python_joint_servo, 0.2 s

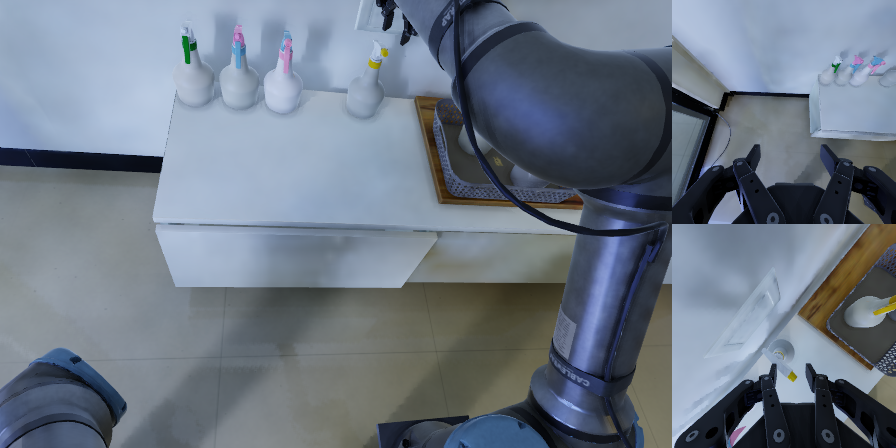R joints -78 -126 -58 -79 83 63, 789 -314 238, 15 -12 -98, -78 -62 -4, 48. L joints -45 -53 -111 -85 72 40, 372 371 418, 48 2 -88, 3 -100 -1, 88. Camera 10 -20 734, 52 -20 -83, -10 -98 17
right.servo_j([-1.368, -2.191, -1.020, -1.376, 1.447, 1.098])
right.gripper.move(0.048)
left.servo_j([-0.780, -0.927, -1.931, -1.478, 1.259, 0.699])
left.gripper.move(0.088)

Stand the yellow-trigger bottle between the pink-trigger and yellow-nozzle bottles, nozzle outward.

right.servo_j([-1.472, -2.173, -1.021, -1.444, 1.444, 1.356])
